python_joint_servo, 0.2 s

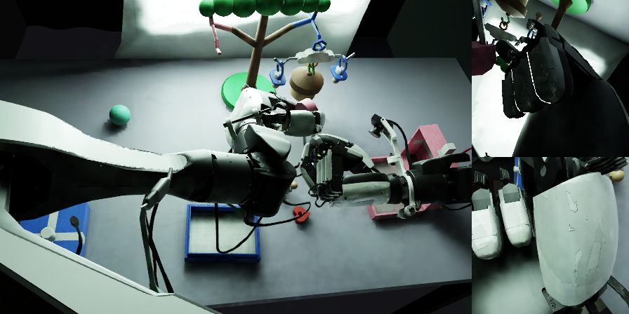R joints -49 -62 56 123 -51 43, 383 -24 149, 86 48 -18, 49 -87 1, 9, tips 16 89 75, 15 53 79, 21 74 13, 40 72 5, 56 71 -7. L joints 27 -67 34 -96 -74 63, 414 1 195, 49 -87 -1, 79 45 -42, 46, tips 24 -106 80, 27 -34 82, 20 -73 15, 36 -72 4, 53 -71 -8. Camera -5 209 702, 54 -14 -83, -9 -99 11
right.servo_j([-0.853, -1.075, 0.976, 2.152, -0.896, 0.759])
right.gripper.move(0.009)
right.move_thumb(0.016, 0.089, 0.075)
right.move_index(0.015, 0.053, 0.079)
right.move_middle(0.021, 0.074, 0.013)
right.move_ring(0.040, 0.072, 0.005)
right.move_little(0.056, 0.071, -0.007)
left.servo_j([0.466, -1.171, 0.586, -1.672, -1.287, 1.096])
left.gripper.move(0.046)
left.move_thumb(0.024, -0.106, 0.080)
left.move_index(0.027, -0.034, 0.082)
left.move_middle(0.020, -0.073, 0.015)
left.move_ring(0.036, -0.072, 0.004)
left.move_little(0.053, -0.071, -0.008)

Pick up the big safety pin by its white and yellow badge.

right.gripper.move(0.000)
left.servo_j([0.466, -1.171, 0.586, -1.672, -1.289, 1.096])
left.gripper.move(0.054)
